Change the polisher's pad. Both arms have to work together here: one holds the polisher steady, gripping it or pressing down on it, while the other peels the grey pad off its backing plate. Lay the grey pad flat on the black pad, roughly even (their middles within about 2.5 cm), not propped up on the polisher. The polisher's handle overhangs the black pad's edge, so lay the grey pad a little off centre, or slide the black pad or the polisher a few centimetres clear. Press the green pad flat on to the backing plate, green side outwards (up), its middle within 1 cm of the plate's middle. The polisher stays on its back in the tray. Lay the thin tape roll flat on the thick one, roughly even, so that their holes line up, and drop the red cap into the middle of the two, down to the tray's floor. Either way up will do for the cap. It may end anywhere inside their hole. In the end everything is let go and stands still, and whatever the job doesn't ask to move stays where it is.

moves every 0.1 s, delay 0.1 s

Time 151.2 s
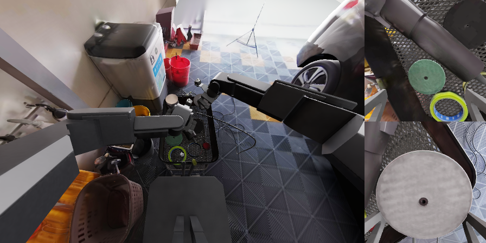C560 R529631355484598512561500579095e591559298 L492632320490597524589519459099e428568293

L480494500495517505500e482469511
L481493503495516504500e485466513
L481492506497517505500
L482496502495515505500
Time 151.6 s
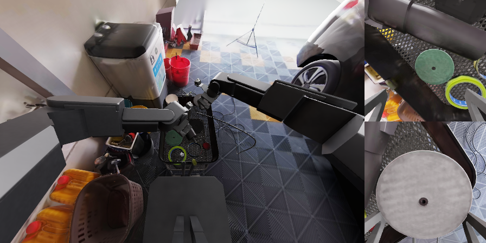C560 R529631355484598512561500579095e591559298 L487631319490598517574519435099e422559296

L482500499494515505500
L482500502495516505500
L481501505495515505500e496473510
L480502506495514506500e499472511
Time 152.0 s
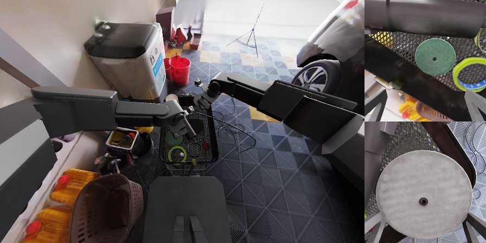C560 R529631355484598512561500579095e591559298 L484632316490599510554514417099e419553298

L481502508497515507500
L486504506495515505500
L487507503494515505500
L488506506495515505500
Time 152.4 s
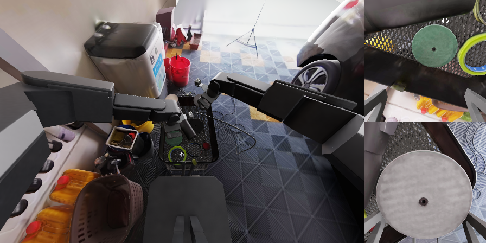C560 R529631355484598512561500579095e591559298 L480634315485599504530509405099e420546302

L493505507496516505500
L495505506495516505500
L494513505497512504500
L492519507499507503500
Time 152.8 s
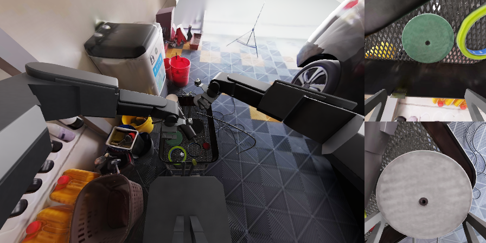C560 R529631355484598512561500579095e591559298 L478638315481598500506501400099e424544304

L491515504499504502500
L495515502
L497517498
L498519495e503518494
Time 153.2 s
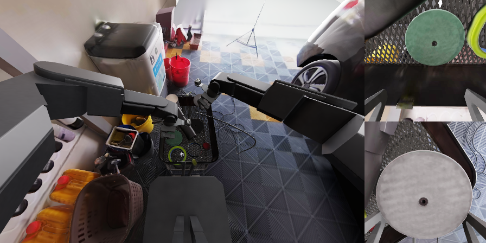C560 R529631355484598512561500579095e591559298 L476643318480598501502501400099e427545305

L498517495e501517494
L500513497
L500508501
L501507501
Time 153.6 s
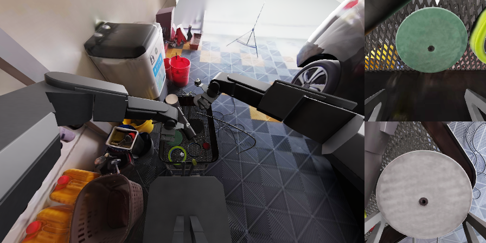C560 R529631355484598512561500579095e591559298 L475648316479598500501500400099e428550303

L501509498
L500510497
L500508497
L499505498
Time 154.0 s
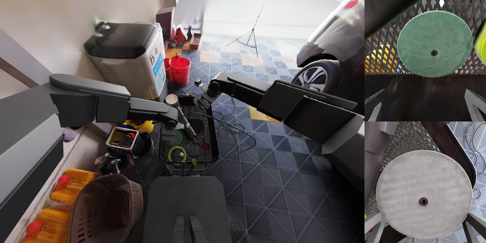C560 R529631355484598512561500579095e591559298 L476651317479598500502501400099e429551303

L499503497
L500502497
L499502497
L500502497
L500502497
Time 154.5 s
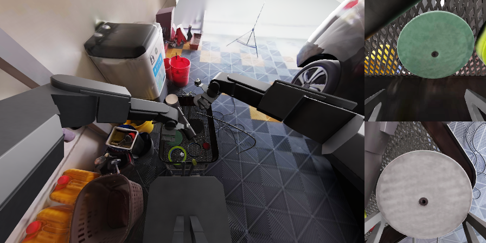C560 R529631355484598512561500579095e591559298 L475651317479598500502500400099e429552303

Le498504497
hold
hold
L498498502
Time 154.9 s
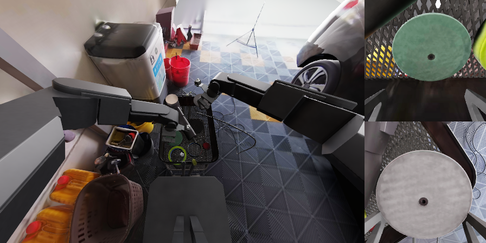C560 R529631355484598512561500579095e591559298 L476652316479598500501500400099e429553302

L498497502
L498497502
L499497502
L499498501
L499498501
L499498501
hold
L499499501
hold
hold
L499498501
L499499500
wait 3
L497507497500499502500
L495514494501499504500
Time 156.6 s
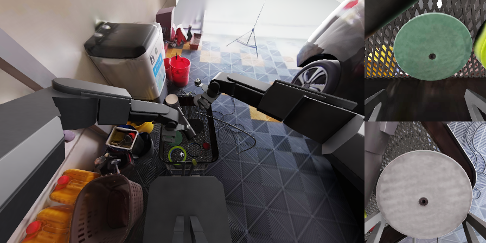C560 R529631355484598512561500579095e591559298 L476652317479598500502500400099e429554302

L495520490500500505500
L499523484498502504500
L504515489499502503500
L506511494
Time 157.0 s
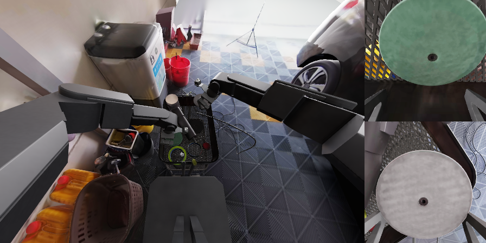C560 R529631355484598512561500579095e591559298 L472658315473596500504501400099e430557301

L506510498e506510496
L505509496e505509496
L507506492
L509502495499502494500
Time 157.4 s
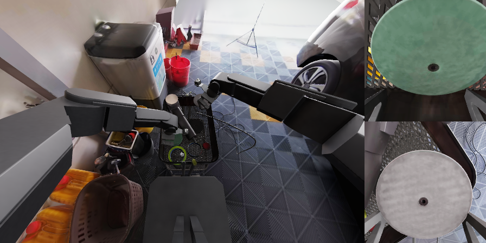C560 R529631355484598512561500579095e591559298 L472661315472596501503502400099e431559300

L512501496499502489500
L510500496500501487500
L507500496500500487500
L506500494499500493500
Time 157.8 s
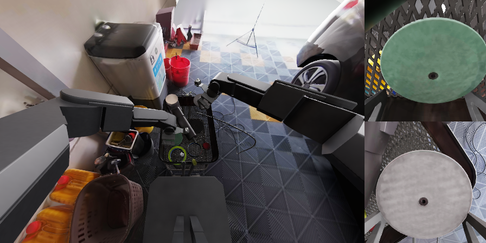C560 R529631355484598512561500579095e591559298 L475662316487599502503502400099e429559299

L508500493
L511501492
L513501492
L512501492
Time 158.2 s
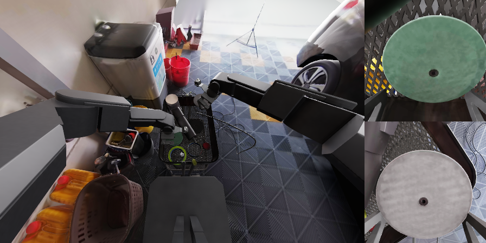C560 R529631355484598512561500579095e591559298 L475661316490599502504502400099e427559299

L512501493
L510500494
L510500493
L511500493
L510500494
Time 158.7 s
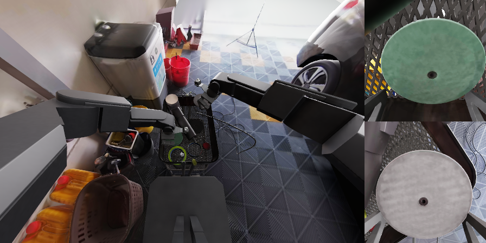C560 R529631355484598512561500579095e591559298 L476662316490599502503502400099e427559299

L509500495
L505499497
L502499498
L501499498
